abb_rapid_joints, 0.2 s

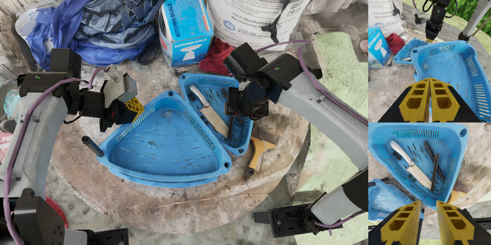R joints 31 104 91 -72 0 42, 305 -126 138, 8 5 -100, -18 -98 -6, 28. L joints -5 97 80 -68 62 69, 305 135 214, -4 -88 -47, -97 -8 23, 0. Camera 62 100 830, 31 -10 -95, -12 -99 7
T_ROB_R: MoveAbsJ [30.7,103.7,90.5,-71.6,-0.2,41.7], vmax, fine, tool0;
T_ROB_R: g_MoveTo 28.2;
T_ROB_L: MoveAbsJ [-5.4,97.4,80.3,-67.5,62.0,68.5], vmax, fine, tool0;
T_ROB_L: g_MoveTo 0.0;

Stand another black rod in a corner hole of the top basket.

T_ROB_R: MoveAbsJ [28.2,108.2,91.1,-71.3,-2.5,40.9], vmax, fine, tool0;
T_ROB_R: g_MoveTo 27.1;
T_ROB_L: MoveAbsJ [-5.8,98.7,79.4,-67.6,58.9,68.3], vmax, fine, tool0;
